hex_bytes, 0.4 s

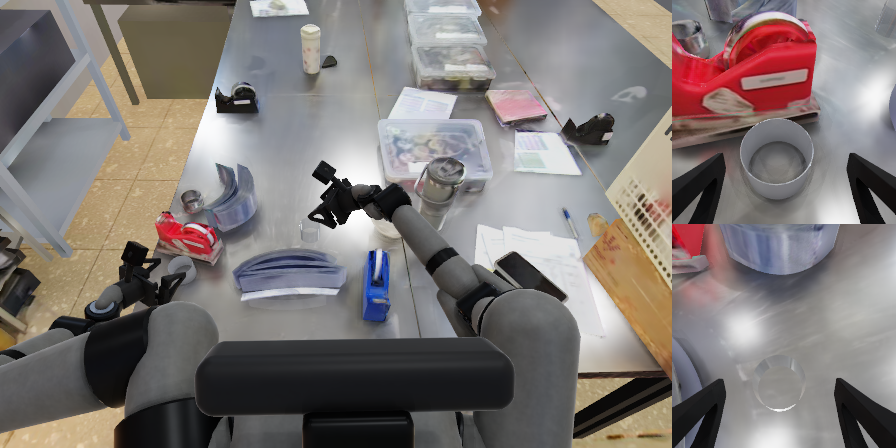R -29 727 676, -72 62 32, 40 -1 92, 70. L -377 781 521, 45 41 79, 87 -1 -49, 77. Camera 851, 2 76 65, 100 -2 0

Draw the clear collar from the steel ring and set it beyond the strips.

80080080080080080039A83C80B7BC80080080022D
